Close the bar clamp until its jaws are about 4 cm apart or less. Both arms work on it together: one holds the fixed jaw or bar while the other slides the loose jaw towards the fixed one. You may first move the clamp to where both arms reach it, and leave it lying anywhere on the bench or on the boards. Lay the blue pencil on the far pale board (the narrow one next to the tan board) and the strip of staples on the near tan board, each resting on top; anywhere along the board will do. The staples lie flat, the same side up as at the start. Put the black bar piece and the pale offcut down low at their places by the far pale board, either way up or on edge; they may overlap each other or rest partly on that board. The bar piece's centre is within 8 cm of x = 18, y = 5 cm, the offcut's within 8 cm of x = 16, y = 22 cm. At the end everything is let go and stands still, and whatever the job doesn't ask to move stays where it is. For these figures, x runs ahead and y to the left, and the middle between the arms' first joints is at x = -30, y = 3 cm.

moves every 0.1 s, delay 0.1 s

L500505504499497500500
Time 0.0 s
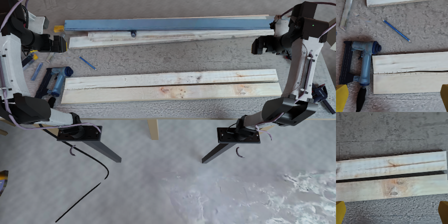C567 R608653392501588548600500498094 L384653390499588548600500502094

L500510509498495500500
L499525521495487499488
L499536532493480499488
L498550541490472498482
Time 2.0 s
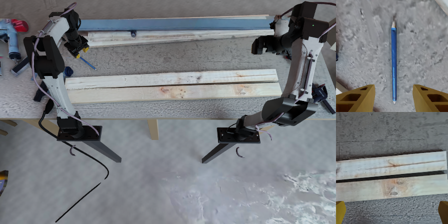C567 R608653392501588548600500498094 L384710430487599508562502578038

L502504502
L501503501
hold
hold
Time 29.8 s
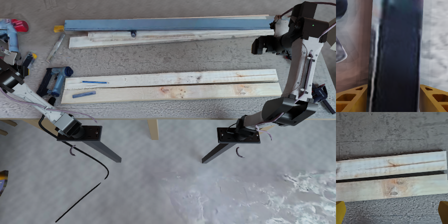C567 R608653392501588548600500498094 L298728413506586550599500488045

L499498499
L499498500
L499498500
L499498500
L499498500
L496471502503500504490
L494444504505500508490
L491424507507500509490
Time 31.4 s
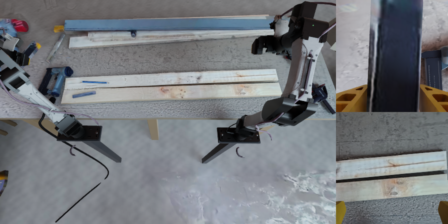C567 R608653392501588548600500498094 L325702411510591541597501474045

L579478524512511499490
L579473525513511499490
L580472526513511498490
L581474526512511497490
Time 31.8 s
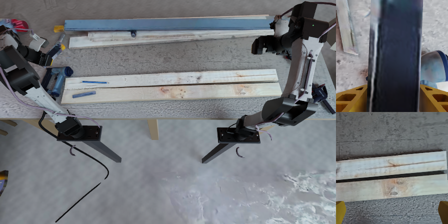C567 R608653392501588548600500498094 L348703414515591539593502462045

L582477525511510496490
L582478524511510496490
L582478524511509495490
L583477523511509495490
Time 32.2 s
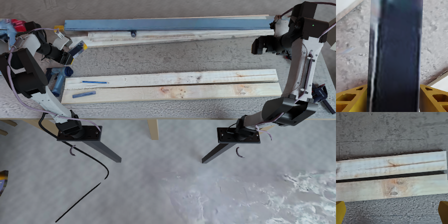C567 R608653392501588548600500498094 L379704418520591537585503447045

L584477523510509494490
L585479525509509493490
L585481527508509493490
L586482528507509492490
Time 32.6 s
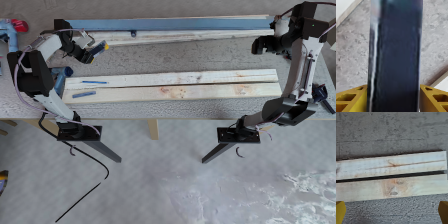C567 R608653392501588548600500498094 L405704421525590536577504436045

L587482530507509492490
L588481533508508492490
L590479532508509491490
L592478531507509491490
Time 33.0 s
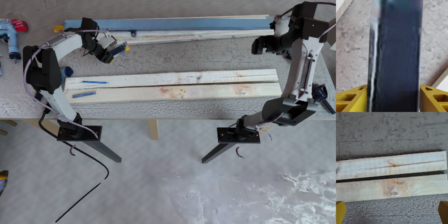C567 R608653392501588548600500498094 L428706424529590532569504428045

L593479529507509491490
L593481526506509491490
L594482523505510491490
L592486523505510490490
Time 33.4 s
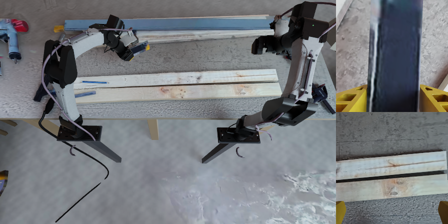C567 R608653392501588548600500498094 L458707429533590528558504419045

L591490523505510490490
L566513516503507491490
L543533510501504492490
L523538507500501493490
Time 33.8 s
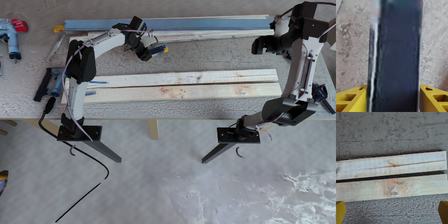C567 R608653392501588548600500498094 L479714432537589526549505413045

L513539505499500494490
L511528503499500495490
L512516504499501494490
L513504506500501493490
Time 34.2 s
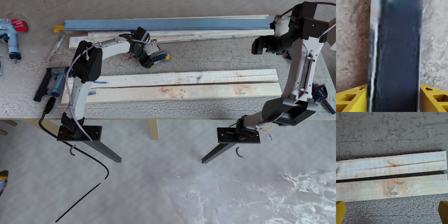C567 R608653392501588548600500498094 L479727431536590524550504413045

L513502506500500493490
L513502504500500493533
L512502504500500494533
L512501504499501494526
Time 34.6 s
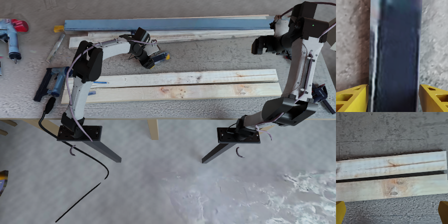C567 R608653392501588548600500498094 L480727432537589526550504414076

L510502503499501494500
L511502503499501494500
L511502502499501495500
L509503501498501495500
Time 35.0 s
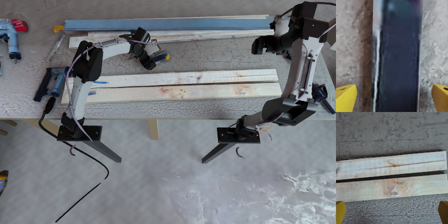C567 R608653392501588548600500498094 L480727432538589526550504413076

L508502501498501496500
L506499502499500497500
L505497503
L503497504
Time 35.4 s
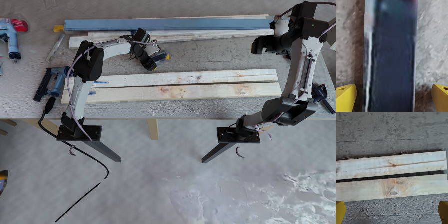C567 R608653392501588548600500498094 L482728431540588524550500413076

L503497503
L502496502
L501497502
L501498501
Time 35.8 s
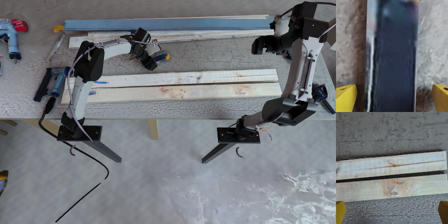C567 R608653392501588548600500498094 L482728432541588524550500413076

hold
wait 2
L500481501503500499500
L501461502505500497500
L499442503505500497500
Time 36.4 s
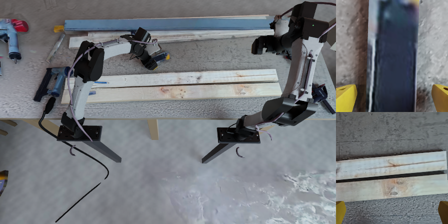C567 R608653392501588548600500498094 L482727432541588524550500413076

L498423505505500497500
L479415510506496497500
L458417514507493497500
L434440515505489498495
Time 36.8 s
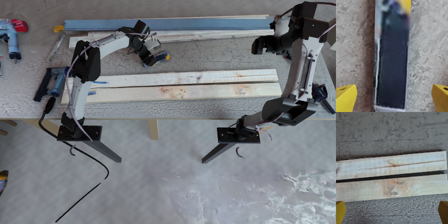C567 R608653392501588548600500498094 L477712432539589522552499415076

L421461516505487499495
L415480509503487500495
L417489505501488501500
L419490503501489501500
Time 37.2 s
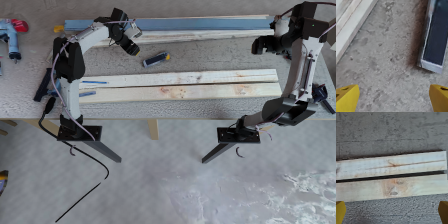C567 R608653392501588548600500498094 L450706439534589531567500426070

L421486503502490501500
L421484503503490501494
L421483503503490501494
L421484504502490501495
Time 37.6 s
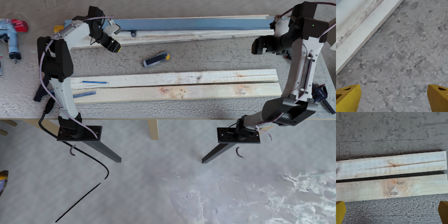C567 R608653392501588548600500498094 L423705443528589536578500438065

L422486504502491501500
L422486505502491501495
L423486508502491501500
L424489510502491501500
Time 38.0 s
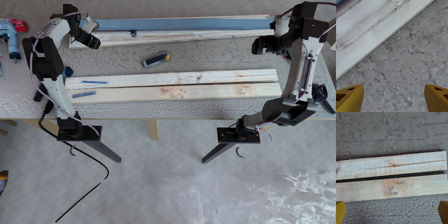C567 R608653392501588548600500498094 L395702446522590539587501450059

L424497509500491501500
L424503507499490501495
L423502508499490501495
L424500507499490501495
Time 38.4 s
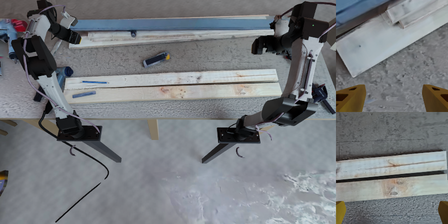C567 R608653392501588548600500498094 L369702449515590541593501464055

L425500508500491501500
L433508503500493501500
L441515499500495501500
L457521493
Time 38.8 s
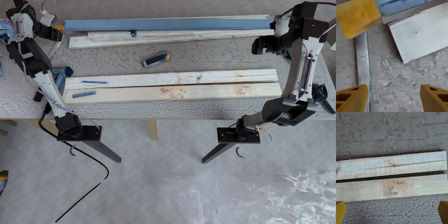C567 R608653392501588548600500498094 L344703451509590542597501476053

L468523492
L481518492
L489515494499503499500
L497512493498503498500
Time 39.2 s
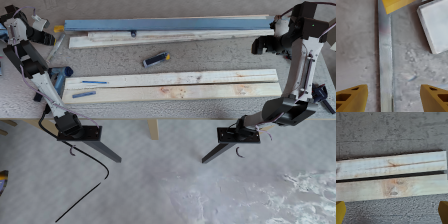C567 R608653392501588548600500498094 L335708450508590543597502478053

L500512494498503498500
L500508495
L500505495
L500506495
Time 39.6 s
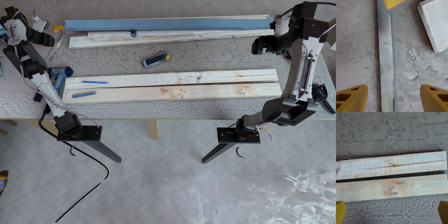C567 R608653392501588548600500498094 L335710450509590542597501476053

L499505495
L500505495
L500506495
L502505496
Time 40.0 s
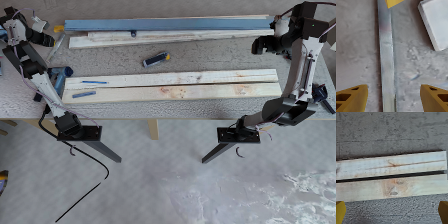C567 R608653392501588548600500498094 L335711449510590542597501475053

L501502498
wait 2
L498504501500499500500
L496510502
L491523503500497500500
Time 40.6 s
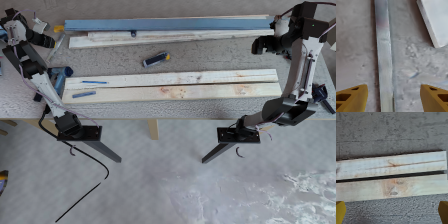C567 R608653392501588548600500498094 L335712448511591541597500475053

L487536504499495500500
L490544501498496499500
L494545498497496499500
L498532498497497499500
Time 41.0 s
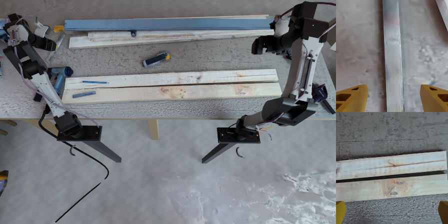C567 R608653392501588548600500498094 L332723450509590542597501477053

L498520499498497499500
L497513500
L498512500
L498510499
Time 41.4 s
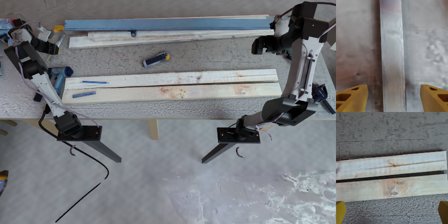C567 R608653392501588548600500498094 L332728449510590542597500477053

L498507500
L498505500
L498505500
L498505500
L498505500
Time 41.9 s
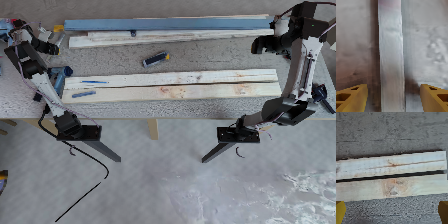C567 R608653392501588548600500498094 L332728449510590542597500478053

L498505500
L498505499
L498505499
L499505499
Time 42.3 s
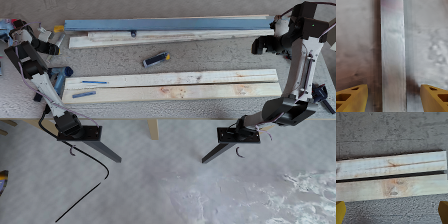C567 R608653392501588548600500498094 L332728450509590542598500479052

L499505499
L499505499
L499505499499500501460
L499505498499500501460
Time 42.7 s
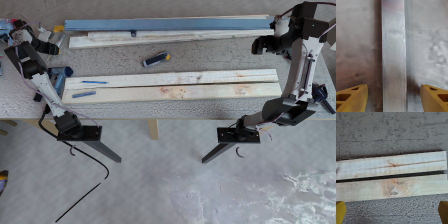C567 R608653392501588548600500498094 L331728450509590543598500479031

L500505497498500500470
L500504497498501500479
L500504497498500500479
L500504498499500501479
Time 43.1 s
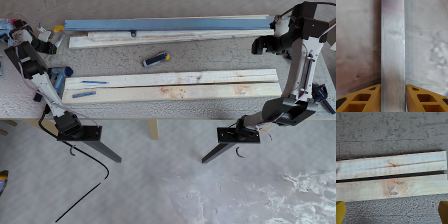C567 R608653392501588548600500498094 L331728450509590543598500479022

L500504498
L500504497
L500504497
L500504497
L500504497
L500504497
L500504497
L500504497
L497463502505500504490
L494421507512500509490
L488418492510497508490
L482416476509493507490
L475415458509489505490
L471420445508485504490
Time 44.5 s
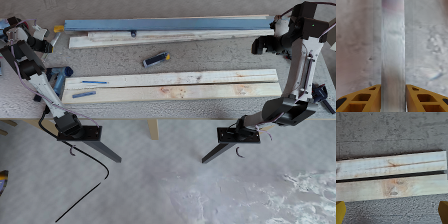C567 R608653392501588548600500498094 L328719444505590543599503483022

L491425442507491504490
L514427444508497504490
L546437467509507505490
L567447488510513505490
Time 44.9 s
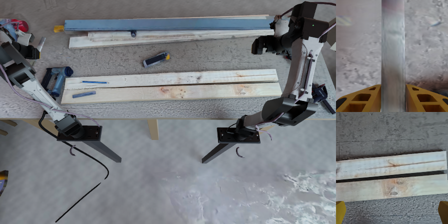C567 R608653392501588548600500498094 L325707422500591541600502496022

L580460506510517504490
L587469512509519503490
L587472513509518502490
L584471511509516501490
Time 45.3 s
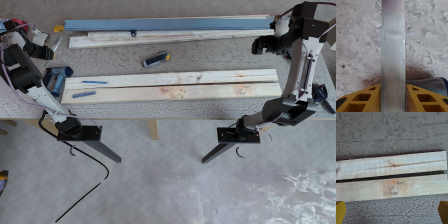C567 R608653392501588548600500498094 L350704421506591542598503480022

L583469511509514501490
L582469511509513500490
L582470510509513500490
L582471509509513499490
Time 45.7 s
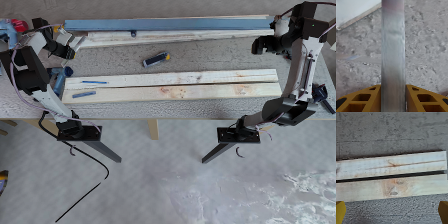C567 R608653392501588548600500498094 L377704425513590540592503462022

L582473510509512499490
L582473512509512498490
L583473512508512497490
L583475513507512497490
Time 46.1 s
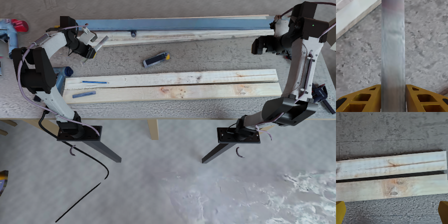C567 R608653392501588548600500498094 L408705427521590538584504446022

L579485519508516497490
L576496520508519497490
L563507518507521498490
L555512517506523498490
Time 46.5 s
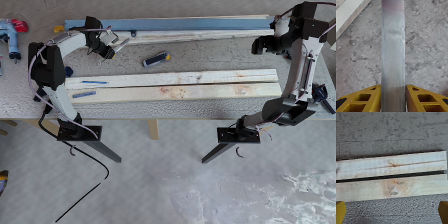C567 R608653392501588548600500498094 L431712430527590534573504432022

L542513514505520497490
L535513511505518496490
L526506505504513496490
L520501502504510496490
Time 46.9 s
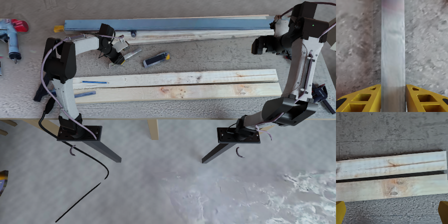C567 R608653392501588548600500498094 L438726432530592527562503422022

L515498497502507496490
L512502491499506497490
L511501490498505497530
L511500490498505497530
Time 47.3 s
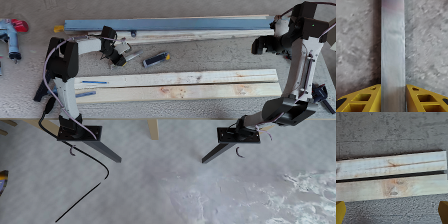C567 R608653392501588548600500498094 L439728432530591527561503421029

L511498491499505497522
L512497491499505497500
L512497491499505497500
L512497491499505497500
L512497491499505497500
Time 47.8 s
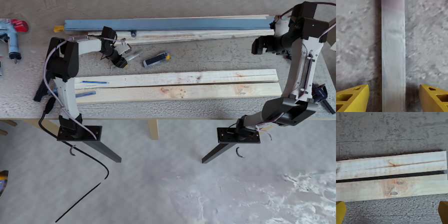C567 R608653392501588548600500498094 L439728432531591527561503421050

L511497492499504497500
L510497492499504497500
L509497493499504498500
L508497494500503499500
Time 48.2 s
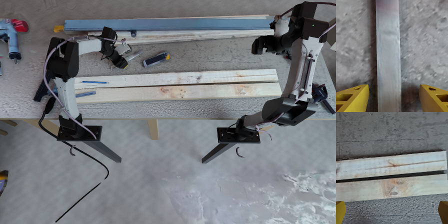C567 R608653392501588548600500498094 L440728431532591526560502420050

L507497495500503499500
L506497495
L504497496
L503497497
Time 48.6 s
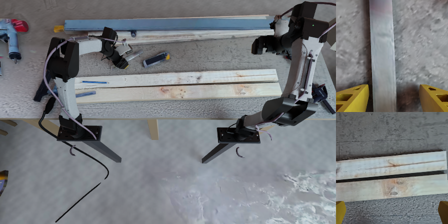C567 R608653392501588548600500498094 L441728431534591525558501419050

L502497497
L502497498
R506502500500502500500 L503470502506501498500
R512505499499504500500 L504443506511500496500
R528511498498509500500 L508422507511502495500
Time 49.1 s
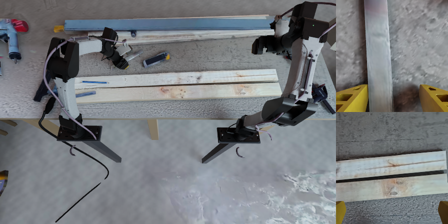C567 R609653391502588548600500497094 L441728429534591524558500418051

R541518497497513500500 L512403514513502493500
R555526496495517501500 L535415504518510484514
R563531496494520502500 L557433489522517476514
R568534496493521503500 L572455468519524470519
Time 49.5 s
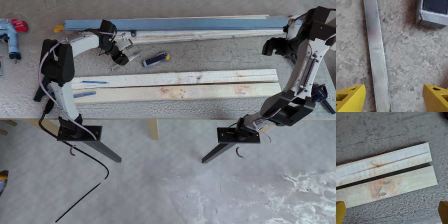C567 R628658390512589544597500475094 L450710427545584530550504414064

R569535495493521503500 L575471456513528469513
R569534494493521503500 L569481459508526469516
R569535493493522503500 L562483462505524471510
R571533494494523503500 L551483470503520475511
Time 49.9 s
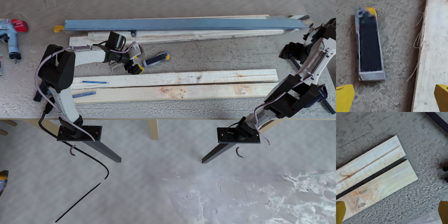C567 R651670388518592534587501452094 L474709413575562522524505403086

R573528494495525502500 L541490474499516479506
R575523495497526501500 L526499481496511486505
R576523495497527501500 L516501487494507490500
R576524494497527502500 L508495497496503493500
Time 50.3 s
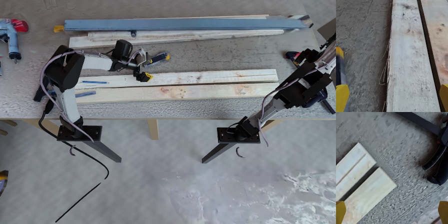C567 R675680386521595524572502430094 L485711404587549508509501400093

R576526494497527502500 L505490503498501495500
R572528491496527503500 L503487506500499496500
R570529490496526503500 L502487507501499496500
R561532489497521502500 L502487507501499497500
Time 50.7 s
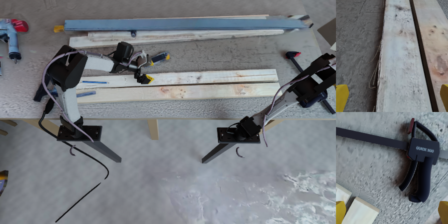C567 R699690384522596514551501414094 L486711403588548506508499400093

R552535488498516500500 L502488507501499497500
R536532487499510500500 L501488508502499497500
R527528488499506500500 L501489508502499497500
R520519492499504499500 L501490507502499498500
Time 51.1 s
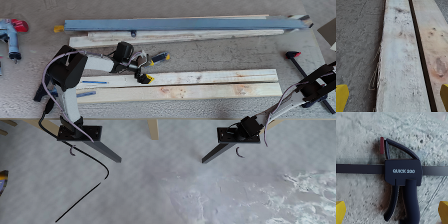C567 R712701381522597511539501408094 L486710403588547506508498400093

R515515496 L502491505
R510510498 L502492505
R507506499 L501493504
R506504498 L500495503
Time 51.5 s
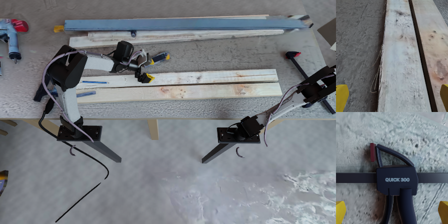C567 R715703380522597510538501408094 L487709404589546506508498400093

R506504498 L500496502
R506504498 L500496502
R506504498 L500497501
R505505498 L499498501
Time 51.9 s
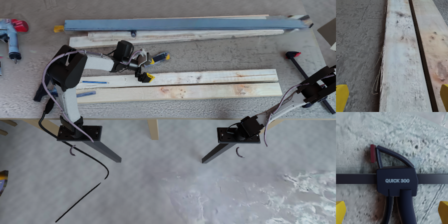C567 R715703380523597510538501408094 L487709404589546506508498400093

R503504498 L499498501
R502502499 L499498501
L499498501
L500498501
